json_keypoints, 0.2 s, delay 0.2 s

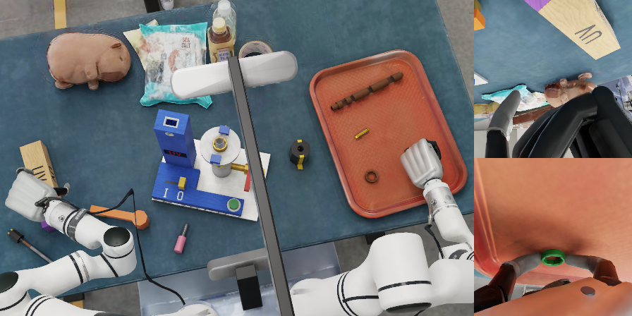R 291 -515 15, 18 -47 -86, 93 36 1, 29, tips 2 95 125, -13 121 151, -14 79 83, -30 81 74, -49 81 77. L 400 375 156, 63 -26 -74, 52 84 14, 75, tips 9 78 137, 25 143 148, 27 71 84, 38 79 72, 51 86 60. Camera -53 46 1417, 31 -7 -95, -22 -98 0
{"right": {"points": [269.2, -458.6, 118.8, 268.3, -523.7, 15.1, 314.2, -506.2, 15.4], "thumb": [1.7, 94.9, 124.9], "index": [-12.6, 121.1, 150.6], "middle": [-14.4, 78.7, 82.9], "ring": [-30.3, 81.0, 74.0], "little": [-49.2, 80.7, 76.8]}, "left": {"points": [325.1, 405.7, 244.3, 424.7, 414.8, 162.7, 375.5, 334.6, 149.1], "thumb": [8.9, 77.9, 136.9], "index": [24.8, 143.0, 147.9], "middle": [27.3, 71.1, 84.1], "ring": [37.9, 79.3, 71.8], "little": [51.2, 85.8, 59.5]}}

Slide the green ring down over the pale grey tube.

{"right": {"points": [269.4, -458.9, 118.9, 282.1, -518.7, 15.2, 300.8, -511.6, 15.3], "thumb": [1.7, 94.8, 125.1], "middle": [-14.4, 78.6, 82.9]}, "left": {"points": [328.9, 411.8, 220.6, 415.7, 448.2, 130.4, 390.0, 349.9, 123.5], "thumb": [8.7, 78.7, 136.3], "index": [24.9, 142.8, 147.9]}}
